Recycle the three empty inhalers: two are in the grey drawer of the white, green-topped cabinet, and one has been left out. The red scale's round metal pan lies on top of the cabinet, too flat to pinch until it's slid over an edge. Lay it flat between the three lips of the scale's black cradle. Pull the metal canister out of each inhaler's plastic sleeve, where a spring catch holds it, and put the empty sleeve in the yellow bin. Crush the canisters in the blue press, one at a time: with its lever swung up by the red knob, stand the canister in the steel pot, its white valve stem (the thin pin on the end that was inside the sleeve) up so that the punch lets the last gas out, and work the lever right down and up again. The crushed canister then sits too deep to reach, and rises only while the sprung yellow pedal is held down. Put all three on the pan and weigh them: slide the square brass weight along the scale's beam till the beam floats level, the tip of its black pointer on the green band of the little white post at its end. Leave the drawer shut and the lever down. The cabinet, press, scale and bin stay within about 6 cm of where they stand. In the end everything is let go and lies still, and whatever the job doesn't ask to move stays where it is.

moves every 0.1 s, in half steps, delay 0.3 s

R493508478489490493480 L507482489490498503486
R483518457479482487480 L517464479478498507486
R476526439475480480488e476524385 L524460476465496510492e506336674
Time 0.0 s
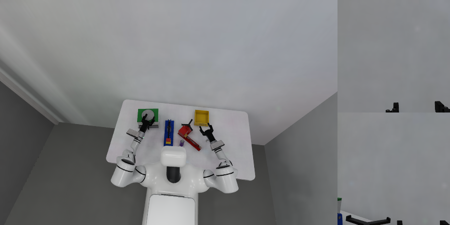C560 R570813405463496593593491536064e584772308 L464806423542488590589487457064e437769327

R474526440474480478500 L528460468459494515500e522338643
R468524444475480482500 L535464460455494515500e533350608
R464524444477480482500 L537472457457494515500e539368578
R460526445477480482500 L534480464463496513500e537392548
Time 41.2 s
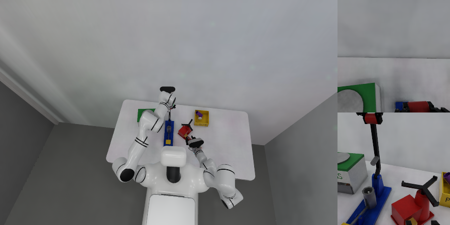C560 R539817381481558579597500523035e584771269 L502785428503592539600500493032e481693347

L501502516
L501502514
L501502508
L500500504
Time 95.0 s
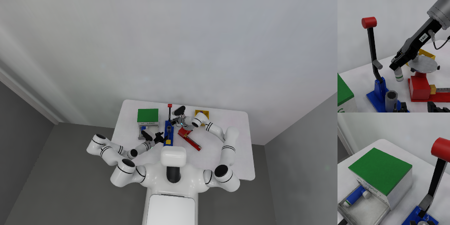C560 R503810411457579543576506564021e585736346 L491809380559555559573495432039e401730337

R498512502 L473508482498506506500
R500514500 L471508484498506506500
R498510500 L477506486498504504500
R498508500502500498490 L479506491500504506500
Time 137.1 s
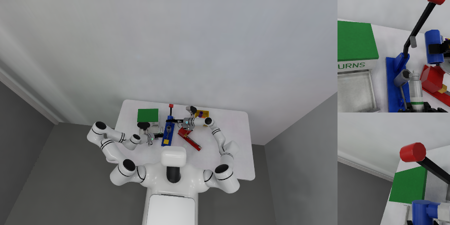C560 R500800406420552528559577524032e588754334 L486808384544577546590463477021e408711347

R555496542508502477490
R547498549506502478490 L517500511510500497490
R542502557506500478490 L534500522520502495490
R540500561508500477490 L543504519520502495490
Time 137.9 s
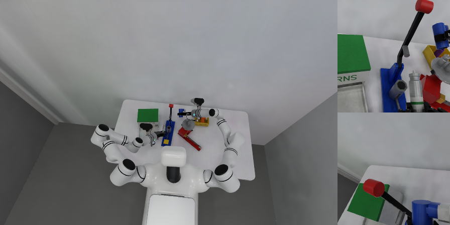C560 R522800422440571537580552530032e591739342 L492808388546570555589465471021e409721347

R545516543508500477490 L546504521522502493490
R550526533506500476490 L546504525524500494490
R548524527506498476490 L543502519522500495490
R549524515506500478490 L543504517522500493490
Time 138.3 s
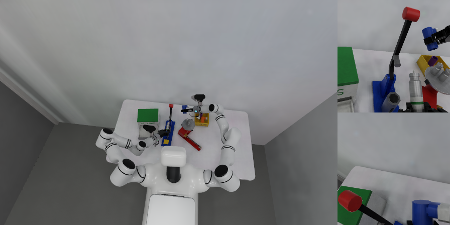C560 R532803433452578541587537532032e585734346 L500808393549558565587467464021e413734346

R557530506506498478490 L544504521522500493490
R564534502505498478490 L543506519520502495490e540544493
R566534496505500478490 L543504519522502495490e544540493
R563534488505500478490 L544500523524502494490
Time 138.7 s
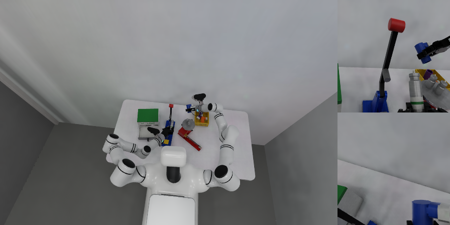C560 R541808436464582544591522534032e583733348 L507808398551546573586470459021e418745344

R567534485505500478490 L546500521522502495490
R541520491503500488490 L527504510512500497490
R535524490503498490490 L531502508514502497490
R545536485503498486490 L535502520522500495490
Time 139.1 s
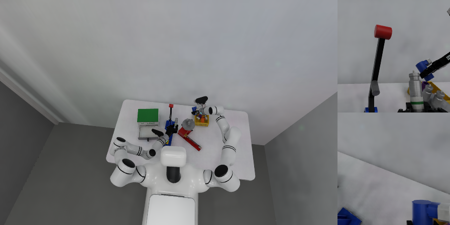C560 R555815435477586546594506535032e588735345 L515808404553532579584474453021e426754342

R555546480501500484490 L542502521522500495490
R531524490501500490490 L528502506512502497490
R508526497 L514500499
R500536502
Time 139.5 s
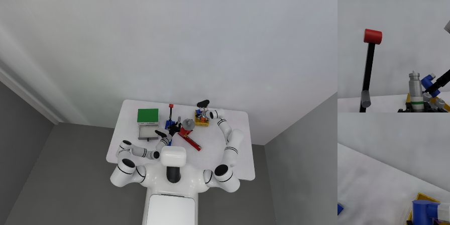C560 R564822432486587548593496535032e592737343 L522808408554520582584478450021e433759339

R500542496
R498532496
R496524498
R496520498
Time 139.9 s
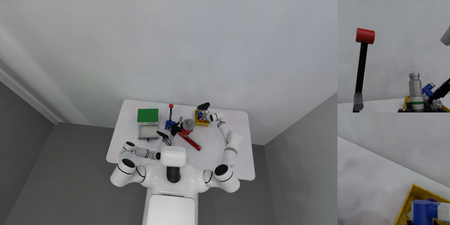C560 R567828431489587548593492536032e591740342 L524809408555517582583479449021e437761338

R496518500
R498516500
R496514500
R494512500
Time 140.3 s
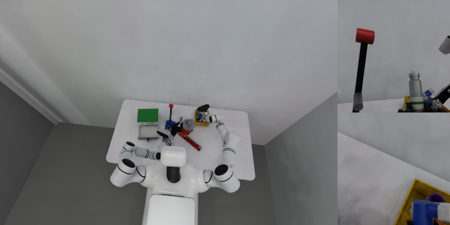C560 R567834431489587548593492536032e588743342 L524809408555516582583479449021e437761338

R494510500
R494504502
R496500502
R496498502
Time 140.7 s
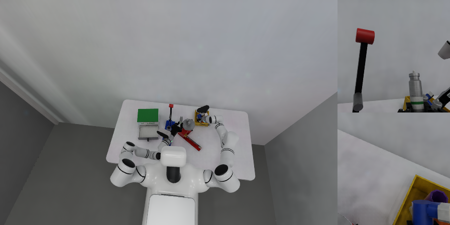C560 R567837430489587548593493536032e586744342 L524809408555516582583479449021e438761338

hold
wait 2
R498500500502500500514
R498500500500500500510
R504502498500500498506
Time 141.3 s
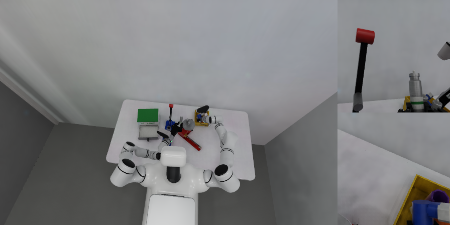C560 R567837431488587548593493535032e586744342 L524809408555516582583479449021e438761338

hold
hold
R504500500
R504472494
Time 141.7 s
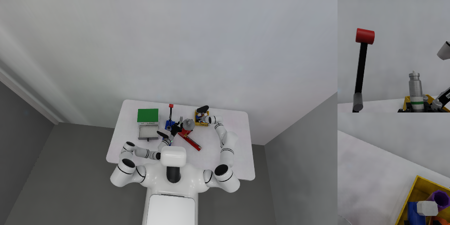C560 R566837431488587549593493536041e586744342 L524809408555516582583479449021e438761338

R503442486500500500500
R509428483
R511458489500498500500
R500458494498494506500
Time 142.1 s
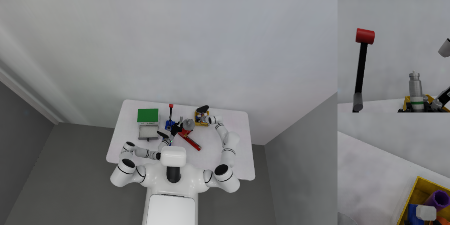C560 R566833430488587548594493535041e589743341 L524809408555516582583479449021e438761338

R485442491495494512500
R482426497495494514500
R490456499497496508500
R480462493499496510500
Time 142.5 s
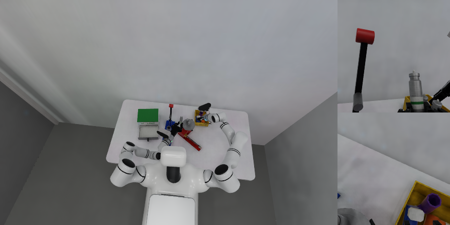C560 R566822427484587547592496538041e597737339 L524809408555516582583479449021e438761338

R465454480495494514500
R460442479495492518500
R477464488497494510500
R473472484497496510500
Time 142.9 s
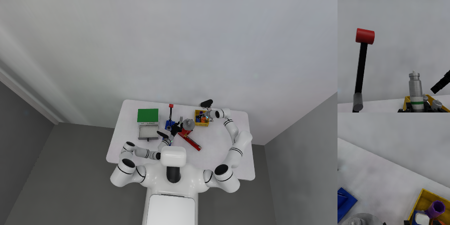C560 R560810425473586543590507542041e600733339 L524809408555516582583479449021e438761338

R454466473495494514500
R446458470495492516500
R471476480497494508500
R467480482497496510500
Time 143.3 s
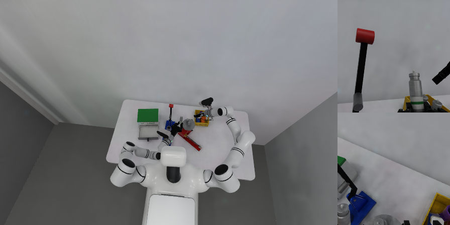C560 R553802421463584539587517546041e602731338 L524809408555516582583479449021e438761338

R448474475495494514500
R438470470493492517500
R463482480497494510500
R455486483497494510500e490516503
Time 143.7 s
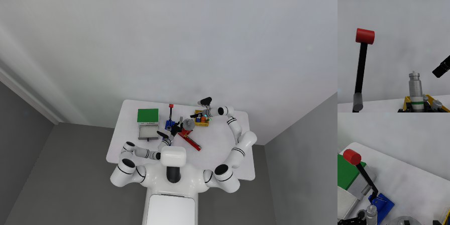C560 R546798417455582536584524549041e603730338 L524809408555516582583479449021e438761338

R440486476495492514500
R430488473495492514500
R441514492497496508500
R449540509
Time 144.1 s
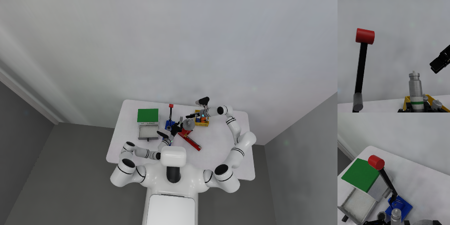C560 R534793412445578530578535552041e601732339 L524809408555516582583479449021e438761338

R463544511
R468534506
R482516503500500500469
R492506499500498500469
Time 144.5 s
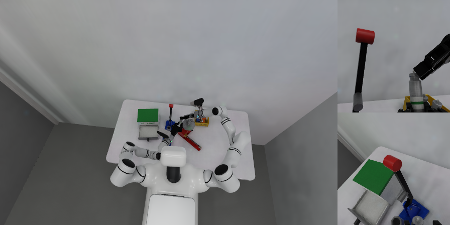C560 R526797413442576528576538553041e597735340 L524809408555516582583479449021e438761338

R498500500500500500481
R500500500500500500489
R500500500500500500489
R500500500500500500489
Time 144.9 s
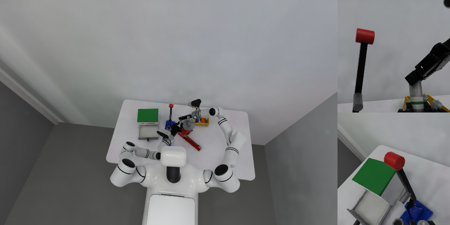C560 R523800413441576528575538553021e594737342 L524809408555516582583479449021e438761338

L500500500500500500519
L500500500500500500519
L500500500500500500514
hold
hold
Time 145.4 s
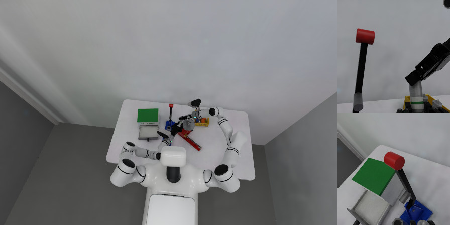C560 R523800413442576528575538553021e594737342 L524809408555516582583479449031e438761338

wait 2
L482496475
L465492450
L452494447496500502500e451490493
L443498456495504508500e442472506
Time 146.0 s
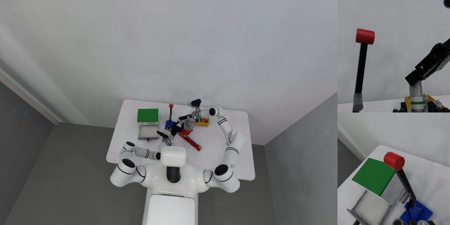C560 R523800413442576528575538553021e594737342 L524808407555516582583479448039e436761338

L437502462493508515500
L436506468493508517500
R474512496507498491490 L436508470491510519500
R447524494517494485490 L432510467489512521500
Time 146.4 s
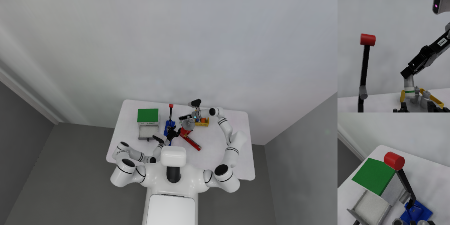C560 R523800413442576528575538553021e593737342 L515807395558521579582481445039e425757338

R441522488517490487490 L438508476491510519500
R445522492517492485490 L440506476493510518500
R441524492521492483490 L438506468491514521500
R439518490519490485490 L442506474491512519500
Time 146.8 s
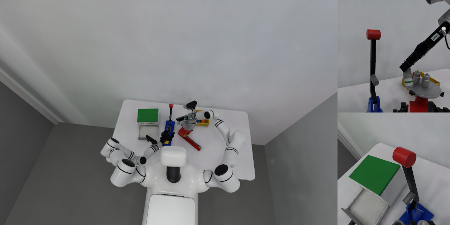C560 R515804412447578533577528558021e591738342 L503808388560534572579488440039e413746340

R441522490517490485490 L440504476493510518500
R441524492517492485490 L442506470491512519500
R441522488517492487490 L446506476493512517500
R463512492512494493490 L467500490497506510500
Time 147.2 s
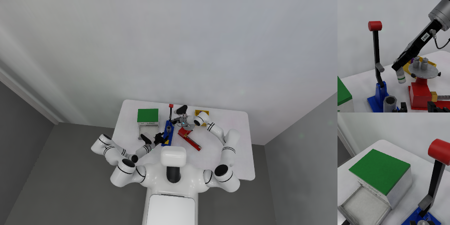C560 R507808412454579540577513562021e586739344 L493810382561545565575493434039e407735340

R482510495504496498490 L471502490497504508500
R494512500 L473502484497506508500
R494514498502498498490 L471504486497506510500e496468504
R496512498 L477502490497504508500e500472506
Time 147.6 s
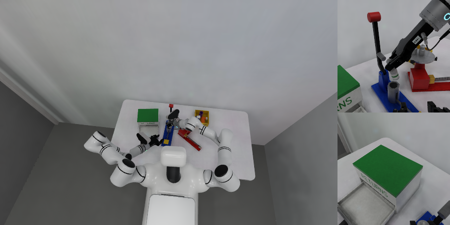C560 R498813410458579546575502566021e579742345 L485811377561554558571496429039e402725340

R498510498 L483500493498504506500
R498508500 L483500493498502504500
R496508500 L483502491498502504500
R498508498e494514494 L485502491496504506500
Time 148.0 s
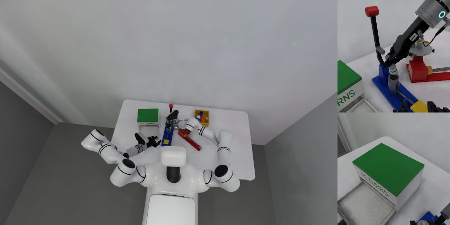C560 R498815410459579546575501566021e578743345 L480811375560558555568499427039e401720340

R498508498e494514494 L485502491496504506500
R498506498 L488500497
L494502498
hold
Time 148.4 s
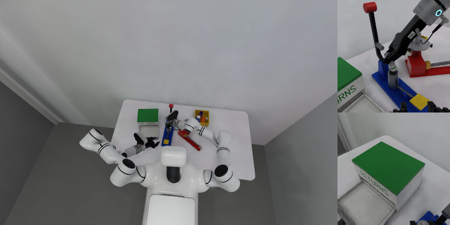C560 R497816410459579546575501566022e578744344 L477811373559561553566500425039e401717340

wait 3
R498506500
R498514500502500498490
R496514500504500500490
R496510502
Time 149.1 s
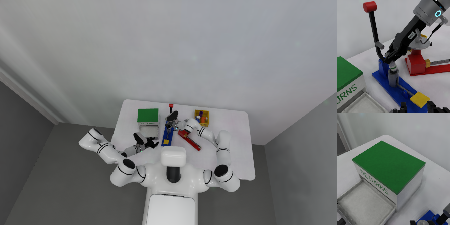C560 R497817410459578546575501566022e577746344 L477812372559561552566500425039e400716340

R500508498509500507490
R504508494515500513490
R509512489517500517490
R513516485519500519490
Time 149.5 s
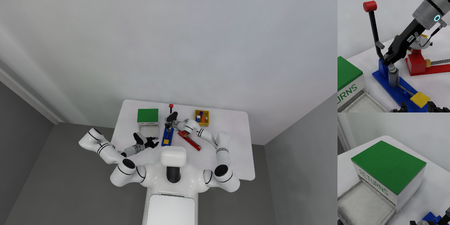C560 R496818411458577549575499566022e577748342 L477812373559562552566500425039e400716340

R515524483517500517490
R517530483513502515490
R511522487507502510490
R507524491
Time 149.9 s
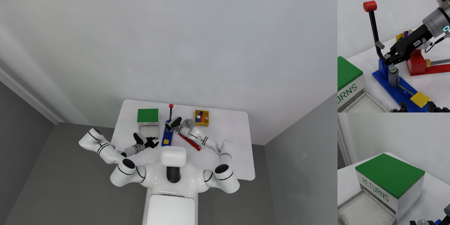C560 R497819410447561560574499567022e584758331 L477812373559562552566500425039e400716340

R506526494
R506524494
R506524494
R506526494
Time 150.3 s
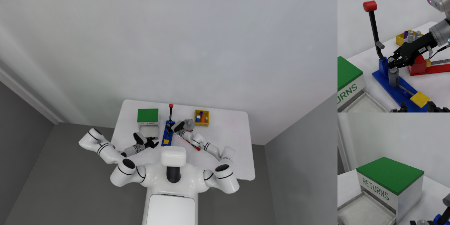C560 R498821409445555562575499567022e585763325 L477812373559562552566500425039e400716340

R506524494
R504520494
R506518494
R506518494
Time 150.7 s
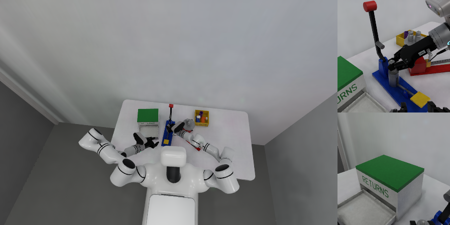C560 R498823409444555562575500567022e585763325 L477812373559562552566500425039e400716340

R506518494
R506518494
R506518494
R506518494
R506516494
R506516494
R506518494
R506518494
R506516494
R506516494
R506514494
R507510491
R507510491
R507510491
R508514493
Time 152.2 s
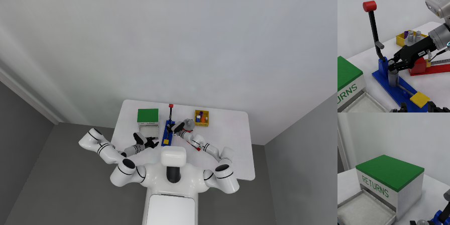C560 R498824409444555562575499567022e585763324 L477812373559562552566500425039e400716340

R508518493
R506516494
R506514494
R506514494
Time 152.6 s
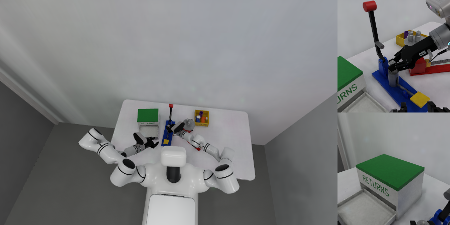C560 R498824408445555562574500567021e585763324 L477812373559562552566500425039e400716340

R506512494
R506512494
R506510496
R506510496
R504510496
R504508496
R504508496
R504508496
R504508496
R504508496
R504508496
R504508496
R504508496
R504508496
R504508496
R504508496498500498515 L512484523506492500510
R504508496498500498515 L523470549512484499510
R500500500500500500511 L536462554514482497507
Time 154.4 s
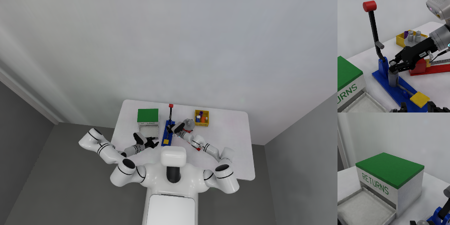C560 R499825408445556562575500567021e585764324 L477812373559562552566500425039e401716341

R498492504 L533466550510482497500
R498494504 L535464550508482497500
R498496502 L535462550508484497500
R513482487 L537464548504482498500
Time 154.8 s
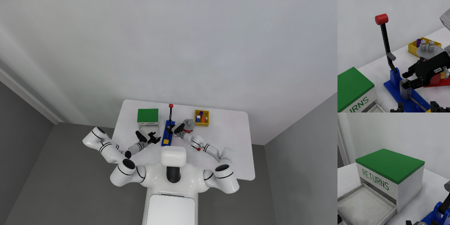C560 R499827407446557561575500567035e585764324 L480806382552557563574507433049e405718344

R528470474500502500500 L535464550500482498500
R540470471 L537462548500484498500
R547470477498510498500 L535462550498482498500
R551470485498514498500 L535462550492482499500
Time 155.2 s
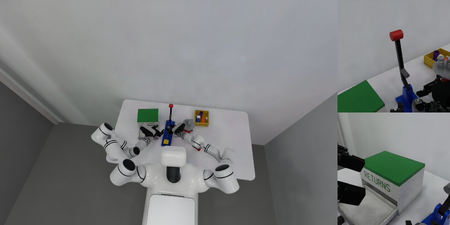C560 R500824405445557561574500567035e587764322 L485799393543554572583509445049e413719350

R547470487498514498500 L533462550492484501500e562440524
R559464486496518498500 L536454560488480501500
R569456485496522498500 L541448569482476499500
R545476491498514498500 L543444565480478499500
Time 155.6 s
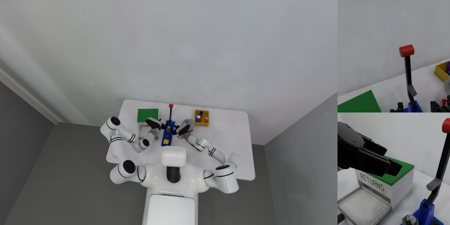C560 R509817401450558564579500562035e594764315 L492792404533557575590506456049e425712356

R516494495e497508484 L536452558478480501500
R502502498e493506492 L527466538484488499500
L529470538484486497500
L523478543478484501500
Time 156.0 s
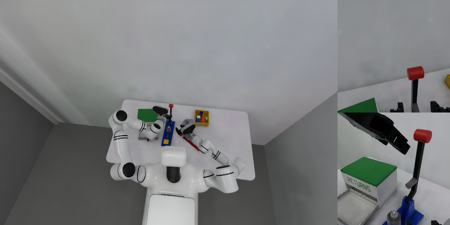C560 R519811399458560568585499553035e597765309 L498784416519568570595504470049e438697358

L528476534484488499500
L521506519492494497500
L511524517
L505530516
